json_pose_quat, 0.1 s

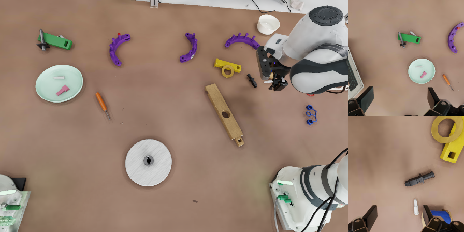R 425 -489 96, 13 -20 -97, 99 6 12, 78. L 575 491 475, -7 1 -100, -8 -100 0, 88. Camera -3 7 706, 38 -11 -92, -4 -99 10
{"right": {"position": [0.425, -0.489, 0.096], "rotation": [0.120, 0.687, 0.716, -0.028], "gripper": 0.078}, "left": {"position": [0.575, 0.491, 0.475], "rotation": [0.002, -0.999, 0.038, 0.034], "gripper": 0.088}}

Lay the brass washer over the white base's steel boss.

{"right": {"position": [0.440, -0.487, 0.095], "rotation": [0.118, 0.684, 0.720, -0.024], "gripper": 0.077}}
